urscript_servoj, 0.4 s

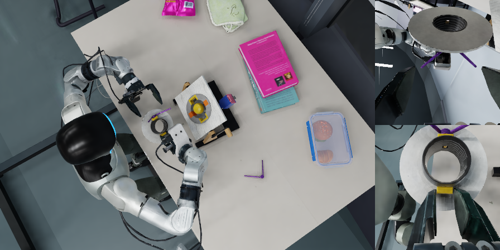R joints -72 -73 58 -17 73 30 57, 209 -31 166, -25 83 -51, 95 10 -29, 19. L joints -19 59 12 -27 105 -49 55, 212 65 217, 8 -99 -7, 95 10 -31, 82. Camera 157 -260 1229, 12 20 -97, 85 -53 0
servoj([-1.2493, -1.2758, 1.0107, -0.3000, 1.2711, 0.5205, 0.9998]) # right
rq_move(198) # right
servoj([-0.3349, 1.0342, 0.2170, -0.4674, 1.8273, -0.8512, 0.9672]) # left
rq_move(4) # left

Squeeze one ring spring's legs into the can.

servoj([-1.2494, -1.2730, 1.0075, -0.2934, 1.2724, 0.5199, 1.0011]) # right
rq_move(239) # right
servoj([-0.3330, 1.0323, 0.2089, -0.4732, 1.8366, -0.8463, 0.9648]) # left
rq_move(0) # left
